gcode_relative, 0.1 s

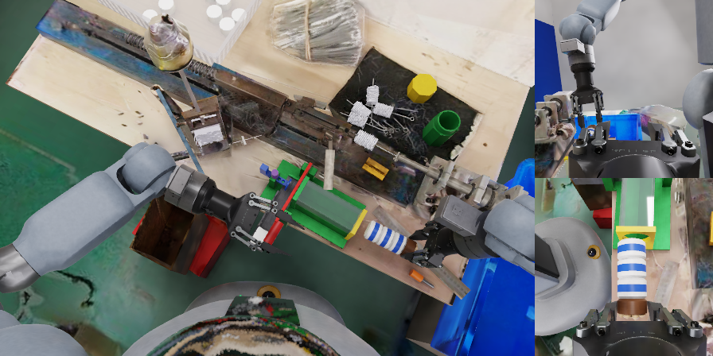R 243 -290 106, 0 27 -96, 91 -39 -11, 41. L 228 -46 217, -36 -92 -12, -93 37 -7, 53. Camera 116 -6 1044, 27 2 -96, 7 -100 0

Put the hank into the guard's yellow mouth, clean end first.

T1 G91 G1 X0.1 Y1.1 Z-8.0 A-1.0 B-1.3 C-1.0 S30.3
T2 G91 G1 X-2.3 Y3.1 Z-1.9 A1.0 B-1.9 C-0.8 S47.3
